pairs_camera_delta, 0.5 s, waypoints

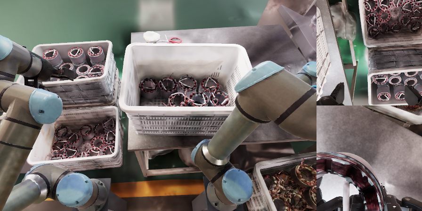R 650 19 1025, 2 55 84, -87 42 -25, 22. L -383 -108 736, 2 8 100, -100 0 2, 88. Camera 982, -2 -54 -84

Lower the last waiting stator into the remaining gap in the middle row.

R: position x=-24 y=-92 z=-136 rotation rx=-0.1 ry=-1.2 rz=-1.9 grip=-22
